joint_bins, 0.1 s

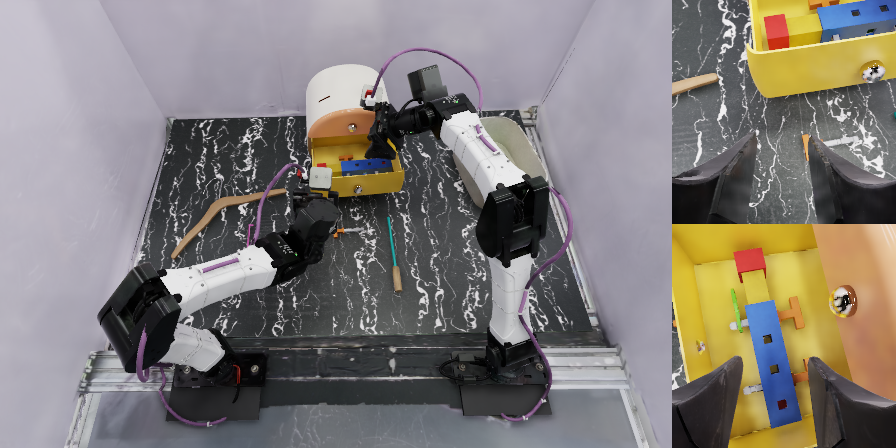R joints 18 123 119 -45 -47 -46, 469 -35 209, 19 83 -53, 98 -16 10, 49. L joints -50 80 46 6 -43 -17, 324 84 173, 94 -7 -34, -8 -100 -3, 40. Camera -178 25 951, 50 2 -86, 0 -100 -3

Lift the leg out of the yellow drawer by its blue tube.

128 132 133 125 126 123 139 128 128 129 129 128 127 113
